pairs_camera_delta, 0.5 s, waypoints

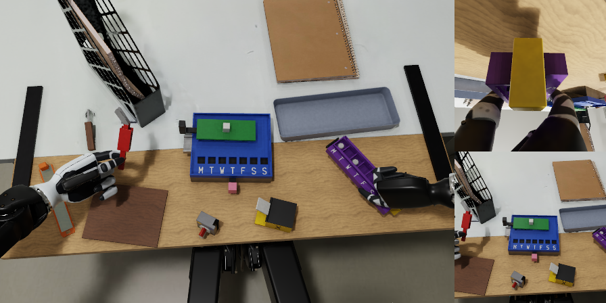R 298 64 897, -45 -22 86, -79 56 -26, 50, tips 10 35 210, 15 98 204, -3 54 137, -25 64 135, -47 75 135. L -198 14 820, 88 -46 -8, -4 -26 96, 8, tips 9 64 194, 17 125 183, 25 88 133, 47 95 126, 69 106 120. Camera 891, 0 -42 -91

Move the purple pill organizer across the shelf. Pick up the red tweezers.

R: position x=+26 y=+15 z=+30 rotation rx=-0.7 ry=+1.6 rz=+1.0 grip=-49 thumb thumb_x=+0 thumb_y=+0 thumb_z=+0 index index_x=+0 index_y=+0 index_z=+0 | L: position x=+45 y=-4 z=-10 rotation rx=-6.6 ry=+10.4 rz=-8.5 grip=-8 index index_x=+0 index_y=+0 index_z=+0
